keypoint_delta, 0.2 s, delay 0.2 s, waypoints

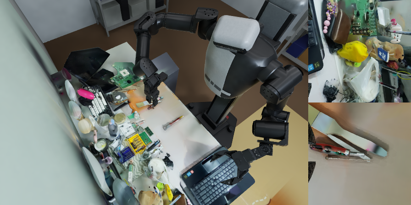R -19 1021 619, -1 100 0, 76 0 -65, 27. L 285 891 152, -77 58 -26, -32 0 95, 92. Camera 1085, 0 85 53, 100 0 0

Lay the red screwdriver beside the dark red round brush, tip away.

R492505505501500507500500493
